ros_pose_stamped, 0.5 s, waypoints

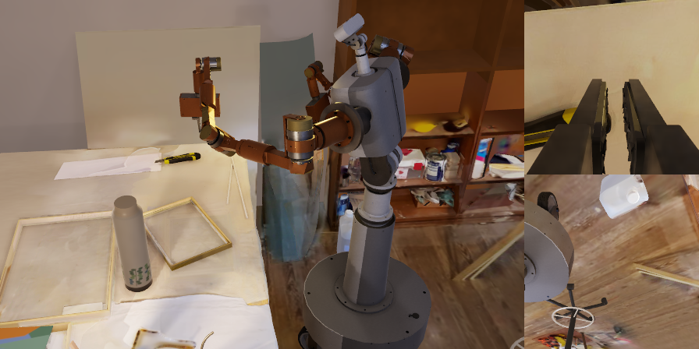R 436 -456 -97, -31 -1 -95, 1 -100 1, 84. L 740 105 96, 1 1 -100, -87 -49 -1, 6. Base. Camera -449 1741 1246, 40 -72 -56, -87 -49 0
right_pose: {position: {x: 0.4361, y: -0.4556, z: -0.0970}, orientation: {x: 0.988, y: 0.002, z: -0.156, w: 0.006}}
right_gripper: {position: 0.0837}
left_pose: {position: {x: 0.7397, y: 0.1048, z: 0.0956}, orientation: {x: -0.864, y: 0.504, z: -0.002, w: 0.005}}
left_gripper: {position: 0.0063}
base: {forward: 0.0000, left: 0.0000, turn_left: 0.000}

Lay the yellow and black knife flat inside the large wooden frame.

right_pose: {position: {x: 0.4353, y: -0.4560, z: -0.0975}, orientation: {x: 0.988, y: 0.001, z: -0.157, w: 0.005}}
left_pose: {position: {x: 0.7392, y: 0.1040, z: 0.0955}, orientation: {x: -0.864, y: 0.503, z: 0.000, w: 0.003}}
left_gripper: {position: 0.0056}
base: {forward: 0.0026, left: -0.0023, turn_left: -0.022}
